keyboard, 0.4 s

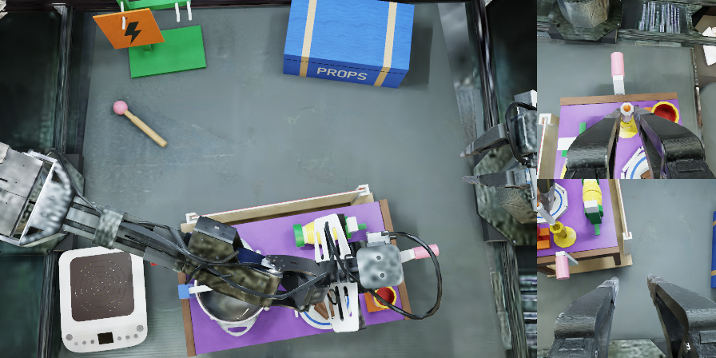R 277 677 163, -70 71 -3, -5 -1 100, 28. L 155 731 29, 76 64 11, 15 -2 -99, 11. Camera 949, -1 98 21, 100 1 0

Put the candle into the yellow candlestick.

L> f8 s1 x11
